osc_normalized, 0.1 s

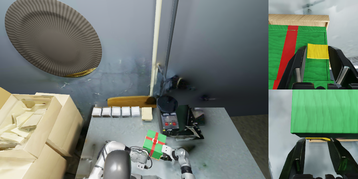R 182 -267 85, 18 60 -78, 91 -40 -10, 35. L 208 -143 92, 43 -17 -89, 38 92 2, 35. Camera -50 -46 1071, 66 -4 -75, -4 -100 1

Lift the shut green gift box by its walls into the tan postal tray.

[0.011, -0.002, -0.001, -0.004, -0.019, 0.009, 1.00, 0.010, -0.001, -0.001, -0.014, -0.013, 0.012, 1.00]
